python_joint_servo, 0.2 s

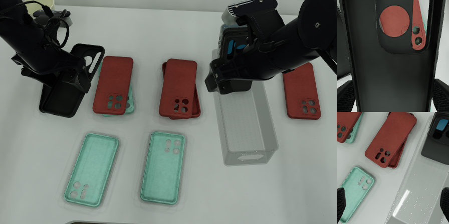R joints 19 101 -84 16 57 -16, 385 -115 203, 28 35 -89, 51 -84 -17, 99. L joints -7 113 -91 -17 68 14, 401 200 122, 2 -29 -96, -26 -93 27, 78. Camera 20 -28 691, 50 4 -86, 8 -100 0
right.servo_j([0.335, 1.761, -1.463, 0.282, 0.990, -0.288])
right.gripper.move(0.099)
left.servo_j([-0.128, 1.978, -1.583, -0.294, 1.189, 0.239])
left.gripper.move(0.078)

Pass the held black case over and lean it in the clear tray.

right.servo_j([0.322, 1.627, -1.303, 0.514, 1.026, -0.613])
right.gripper.move(0.100)
left.servo_j([-0.172, 1.848, -1.436, -0.462, 1.182, 0.592])
left.gripper.move(0.068)
